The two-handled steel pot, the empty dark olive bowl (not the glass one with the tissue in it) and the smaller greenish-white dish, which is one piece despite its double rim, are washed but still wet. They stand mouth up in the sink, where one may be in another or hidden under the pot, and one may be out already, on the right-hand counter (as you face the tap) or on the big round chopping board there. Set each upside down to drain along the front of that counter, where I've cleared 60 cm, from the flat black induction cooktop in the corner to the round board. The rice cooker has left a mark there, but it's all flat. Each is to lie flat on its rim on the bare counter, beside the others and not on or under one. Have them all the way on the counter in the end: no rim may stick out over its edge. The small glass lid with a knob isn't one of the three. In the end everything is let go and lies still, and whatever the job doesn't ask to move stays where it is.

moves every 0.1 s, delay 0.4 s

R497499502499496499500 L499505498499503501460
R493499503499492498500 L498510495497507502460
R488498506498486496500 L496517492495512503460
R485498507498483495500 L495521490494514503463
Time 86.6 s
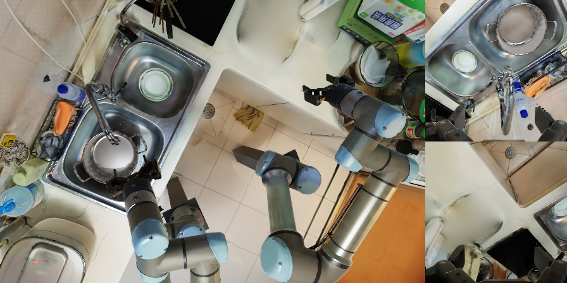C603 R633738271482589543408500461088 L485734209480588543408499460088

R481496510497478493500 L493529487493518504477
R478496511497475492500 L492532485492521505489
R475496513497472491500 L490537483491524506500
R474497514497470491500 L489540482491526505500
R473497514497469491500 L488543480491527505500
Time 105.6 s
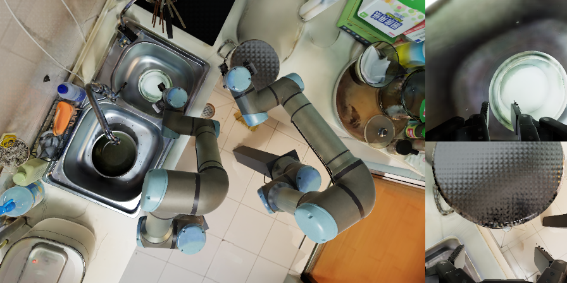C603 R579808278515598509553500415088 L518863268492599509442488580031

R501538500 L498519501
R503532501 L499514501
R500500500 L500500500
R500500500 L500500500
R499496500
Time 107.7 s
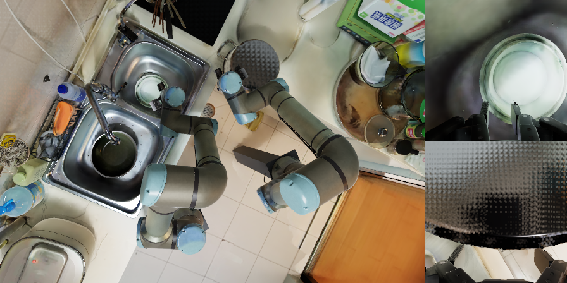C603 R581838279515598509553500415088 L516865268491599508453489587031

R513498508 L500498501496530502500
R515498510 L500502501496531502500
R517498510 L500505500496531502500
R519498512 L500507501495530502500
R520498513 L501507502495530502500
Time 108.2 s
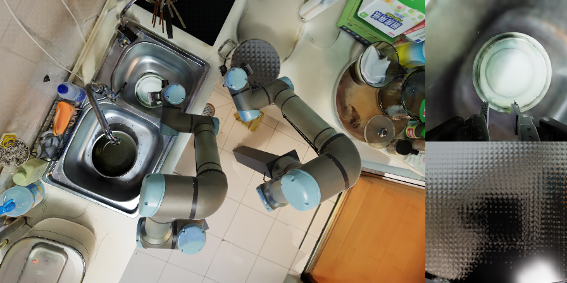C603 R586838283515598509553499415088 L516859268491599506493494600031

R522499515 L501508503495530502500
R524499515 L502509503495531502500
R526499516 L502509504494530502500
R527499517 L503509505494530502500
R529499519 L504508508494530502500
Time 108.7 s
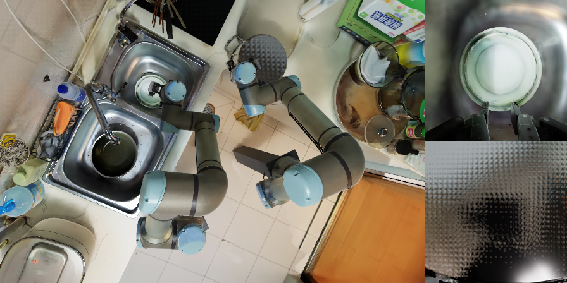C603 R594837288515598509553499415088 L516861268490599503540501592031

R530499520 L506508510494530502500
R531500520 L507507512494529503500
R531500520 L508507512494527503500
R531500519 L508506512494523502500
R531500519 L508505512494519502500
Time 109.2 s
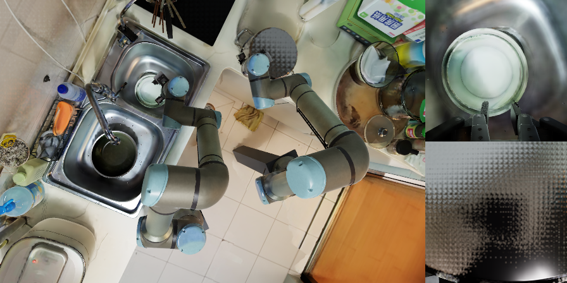C603 R606837296515598509553499415088 L517864271488599500578510562031

R530500519 L506503511496515502500
R531500520 L506503509497512502500
R529500519 L503502505498507500500
R529500518 L502502502
R525500516
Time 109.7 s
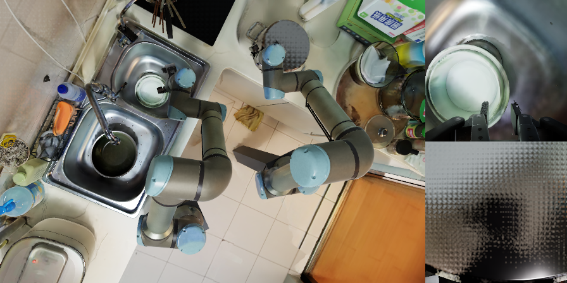C603 R620836304515598509553499415088 L520866276484599496595517527031

R524500514
R519500512
R517500510
R513501508
R511501506
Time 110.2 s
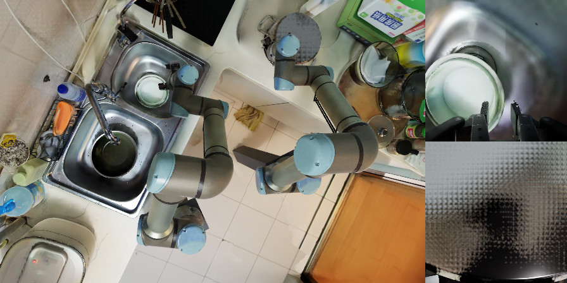C603 R633836312515598509553499415088 L521866278483598496597518519031

R506501504
R503500502
hold
hold
hold
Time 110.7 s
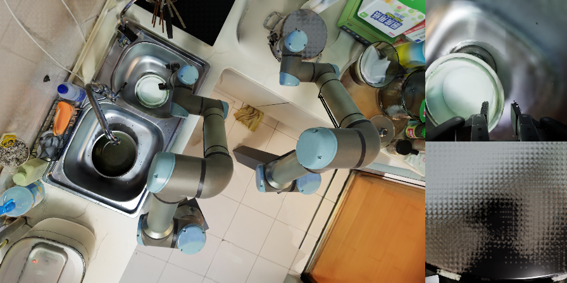C603 R640836316515598509553500415088 L521867278483598496597518519031

L498507500
L495513500501500499500
L494520500
L495521499
L496521499
L497517499
L497513500
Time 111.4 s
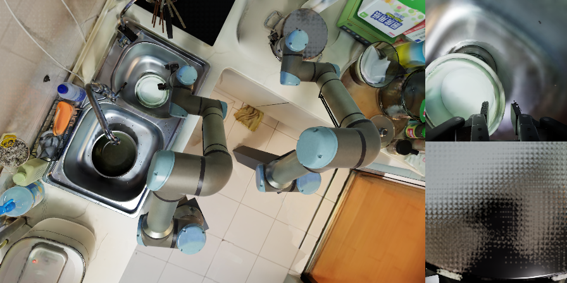C603 R640836317515598509553500415088 L520870278483599496597517519031

L498510500
L499506500500500500469
L500502500500500500469
L500500500500500500470
L500500500500500500481
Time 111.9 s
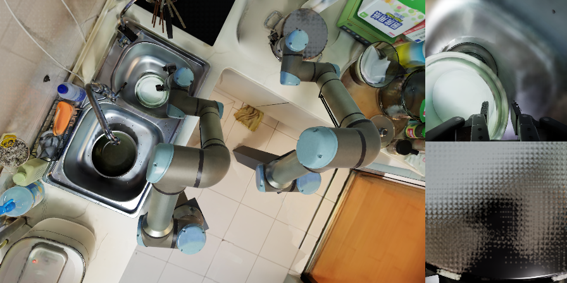C603 R640836316515598509553500415088 L519878278484599496597517519031

L500500500500500500481
L500500500500500500481
hold
hold
hold
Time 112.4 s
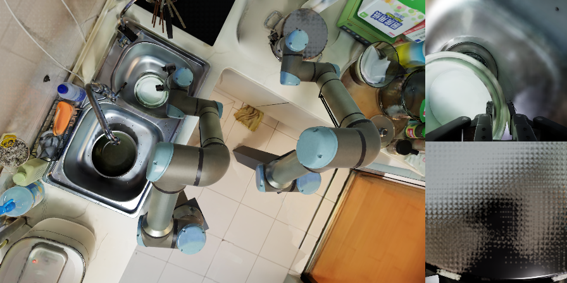C603 R640836316515598509553500415088 L519879278484599496597517519020

hold
L500496500
L500492500
L500485500
L500480500
L500479500
L500480500
L500488500
L500494500
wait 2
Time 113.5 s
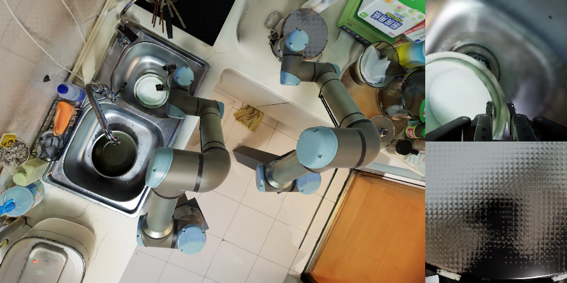C603 R640836316515598509553500415088 L519872278484599496597517519020

R495493498 L500489500
R491485495 L500479501
R484473490 L500464501500502503490
R481466489 L500457502501504505490
R475455487 L500452506503510512490
R471449488500500501500 L499454508503515517490
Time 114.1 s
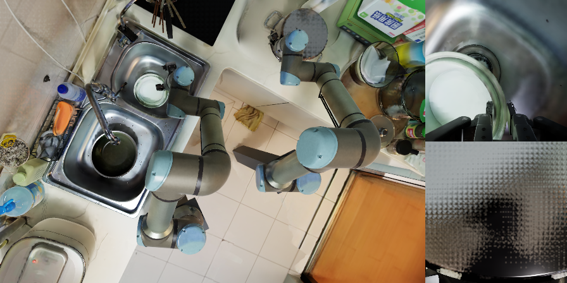C603 R639835316515598509553499415088 L519868278484599496597517519020

R468440488500500502500 L500460511504519523490
R466437489499500503500 L500466513504519524490
R466433490499500503500 L500472514504519526490
R465433490498499503500 L500474514503519526490
R466432490498499503500 L500475514502519526490
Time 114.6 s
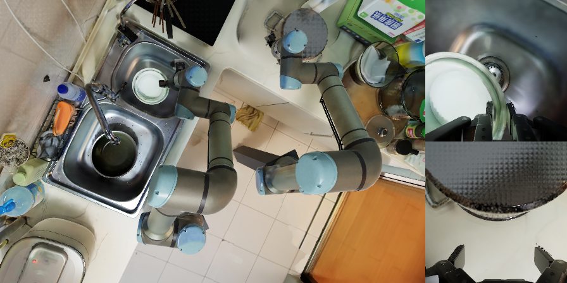C603 R629818310514599508553499415088 L518850280468595502594532507020

R466432490498499503500 L500476514502519526490
R468432489498500503500 L499477515502518527490
R468432488498500503500 L498478515502517528490
R468432487499500504500 L498476515501515528490
R468432487499500504500 L499475514501514529490
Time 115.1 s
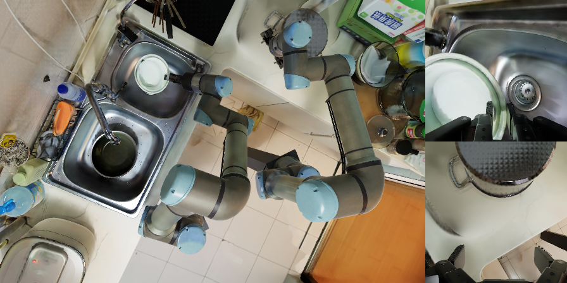C603 R614788305510599505554499416088 L518837286436574522572567483020

R471436486499500504500 L501473513500513530490
R473439486499499503500 L503473512500512531490
R477450488499499503500 L506471510499509531490
R479456489 L508470509500507531490
R484467491499500502500 L513469507499505532490
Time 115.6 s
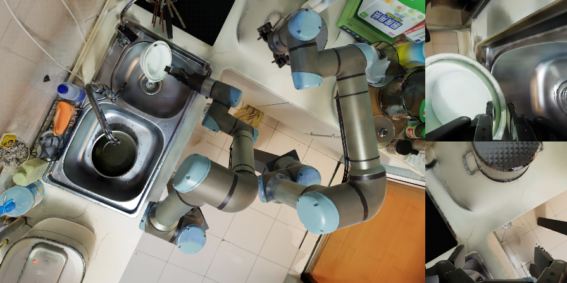C603 R600758300504600502554499416088 L517826293419540542531591472020

R487473492 L516469505499503532490
R493485496 L522468501499499532490
R497493498 L524469498500496532490
L530469496500495532490
L533470494500493532490
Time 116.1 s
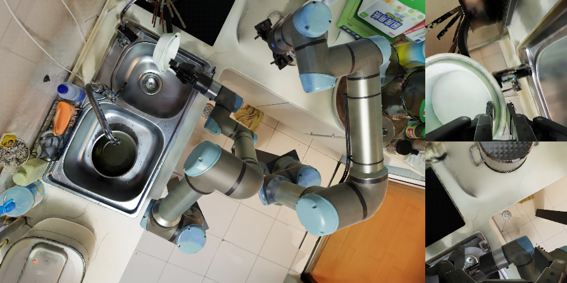C603 R590738295501600500555500416088 L521812297415499553480593470020

L538471491500491531490
L540472489500489530490
L544475487501487529490
L546477485501486529490
L550481483502485529490
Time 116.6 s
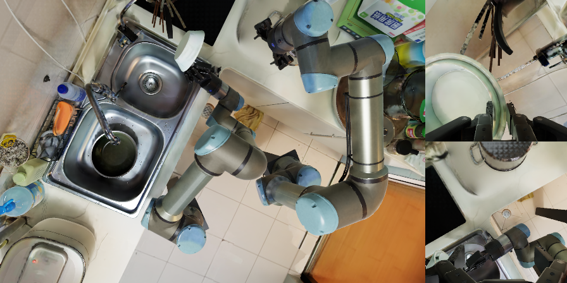C603 R589735294501600500555500416088 L533798296423457547439572467020

L552483482501484528490
L555488481502483527490
L556490480501483527490
L558497479502483527490
L559502479501482527490
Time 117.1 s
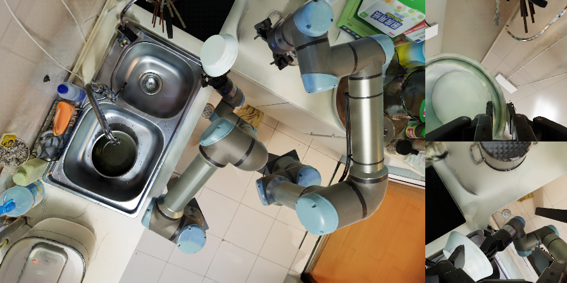C603 R589735294500600500555500416088 L553787289443424531422540452020

L561515478501482526490
L561523478499481526490
L555541479498482525490
L548554482497482525490
L533566488497485520490
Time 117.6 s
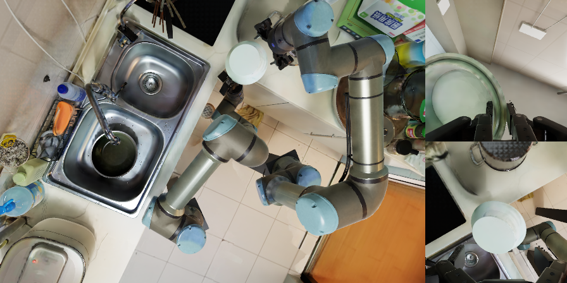C603 R589735294500600500555500416088 L579784280473405517428508431020

L523567493497487517490
L512560500497492510490
L508553503498495507490
L504540506
L503533505
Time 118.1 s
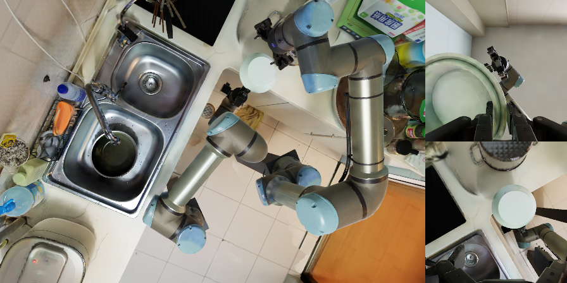C603 R589735294500600500555500416088 L600805272505402517451482415020

L502517503
L501508501
hold
hold
L501506502499499499490
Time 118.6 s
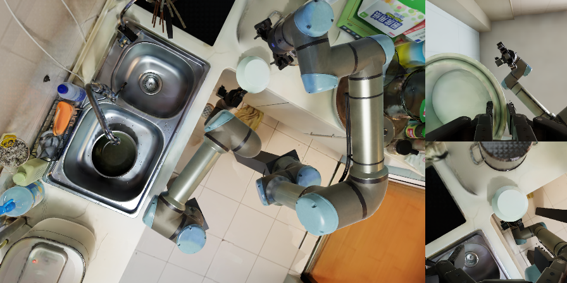C603 R589735294500600500555500416088 L603826274512403520458477412020

L503512505499498498490
L503516507
L503516506
L502514505
L502512504
L502509503
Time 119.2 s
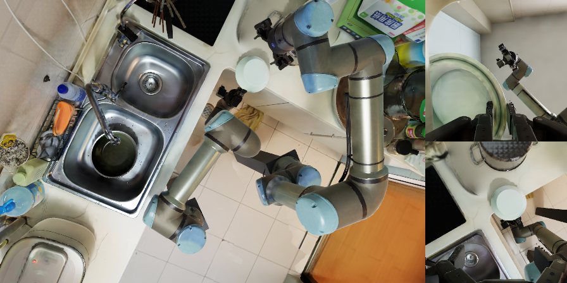C603 R589735294500600500555500416088 L604829275510403521459477412020

L501508502
L501505501500500500516
L500502500500500500516
L500500500500500500516
L500500500500500500510
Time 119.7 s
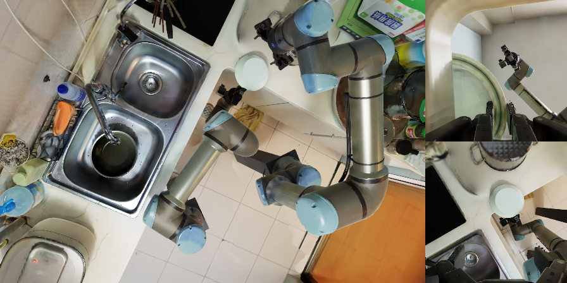C603 R589735294500600500555500416088 L605835277510403521459477412020

hold
hold
hold
hold
hold
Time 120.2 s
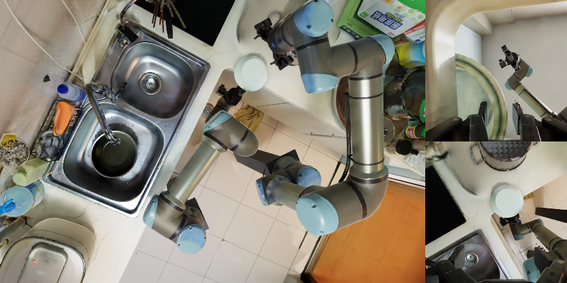C603 R589735294500600500555500416088 L605835277510403521459477412035

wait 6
L499508498
L499516497
L496528492500501499500
L494533489500503499500
L486522481503510494500
L480507476505517491500
L474483474507523487500
L472471475507526486500
L470457480507527484500
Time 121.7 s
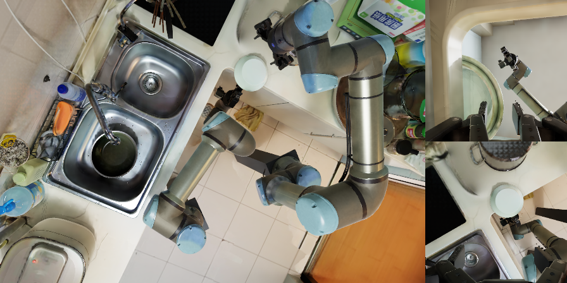C603 R589735294500600500555500416088 L603845274509403520456478413035

L470453483508527484500
R498510502500504501500 L470449488508526483500
R497520503500508501500 L469448490508525483500
R496535504499514501500 L467447494508525482500
R496541505499517501500 L466448497508524481500
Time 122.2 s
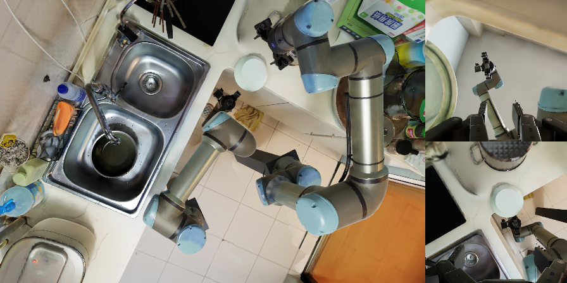C603 R589735294500600500555500416088 L591835263493401510425499434035

R495554505499522502500 L461449503507524480500
R494562506500524502500 L458451507506523479500
R495571506499527502500 L449455513505522478500
R495574506500528502500 L444459517505521477500
R496579505499527503500 L436466522503520476500
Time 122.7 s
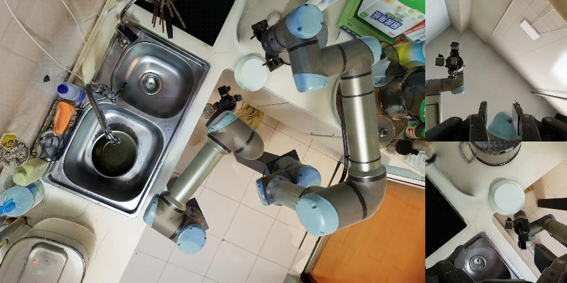C603 R588747296499600500539500408088 L576812260468405505409529469035

R498579504500526503500 L433472524502519475500
R500575502499521502500 L431480523499518474500
R502571501499518501500 L431485521499517473500
R504561501499510501500 L432493517498516473500
R505554500500506501500 L432499515497515472500
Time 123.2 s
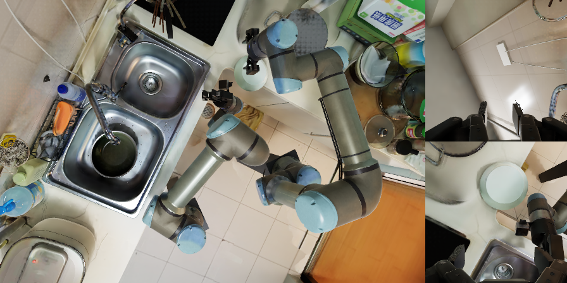C603 R585779298495600501498501400088 L552794268440422515421561502035

R505541499 L434507509496512471500
R504534498 L435512504497510470500
R503518499 L439519497497507469500
R502509500 L442522492497505469500
L450526484496501469500
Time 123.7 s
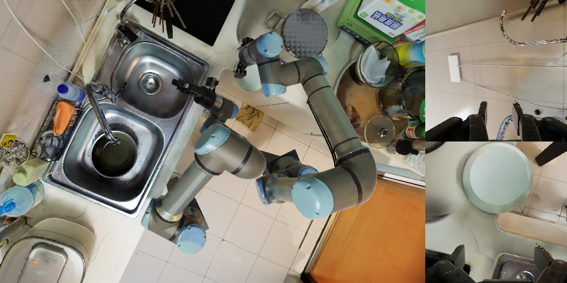C603 R586807299493600502478500403088 L520790276419454535456589516035

L454528479497499469500
L462531473496496469500
L466531467497493468500
L474532462496491469500
L479531460496491470500
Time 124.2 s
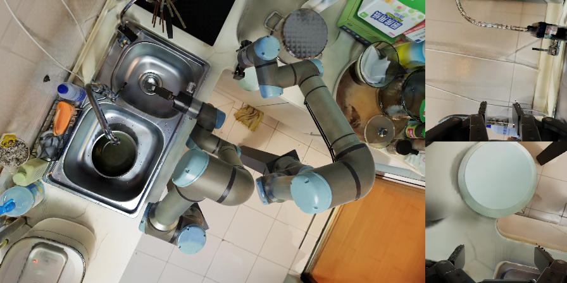C603 R587814298493600502477500403088 L494799274410498544504599512035

L486529456496489471500
L490529454496488471500
L497528452496486472500
L500529451495485472500
L506530450494484473500
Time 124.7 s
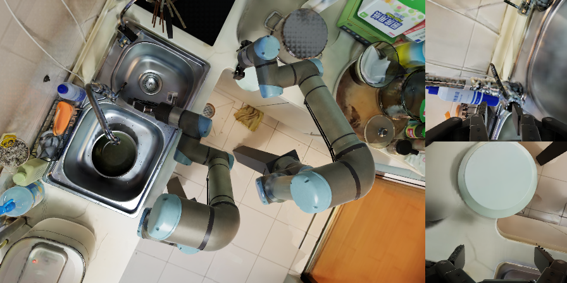C603 R587814298493600502477500403088 L481814258416544533550586510035

L508531449494484473500
L512534449494484474500
L513537449494483475500
L513544454493484477500
L512549459494485479500
